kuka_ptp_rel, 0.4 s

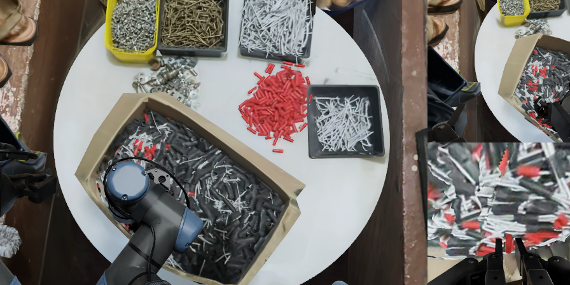R joints -30 -104 -112 -50 99 109, 346 166 94, -11 13 -98, -76 -65 0, 16. L joints -46 -54 -110 -86 69 41, 378 300 424, 48 -3 -88, -4 -100 1, 88. Camera 233 -46 1350, 24 3 -97, 11 -99 0

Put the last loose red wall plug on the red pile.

R: PTP_REL {A1 0.08, A2 -0.32, A3 -0.31, A4 0.66, A5 -0.01, A6 0.09}
R: GRIP(15.8)
